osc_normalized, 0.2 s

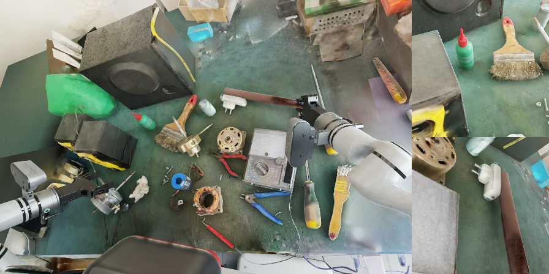R 488 -124 67, 67 46 -59, 70 -13 70, 20. L 235 419 147, 53 -21 -82, -37 -93 0, 64. Camera 145 -199 731, 32 43 -84, 15 -90 -40

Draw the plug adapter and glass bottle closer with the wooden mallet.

[-0.029, 0.001, 0.024, 0.001, 0.007, -0.028, 1.00, 0.000, 0.000, 0.000, 0.000, 0.000, 0.000, -1.00]
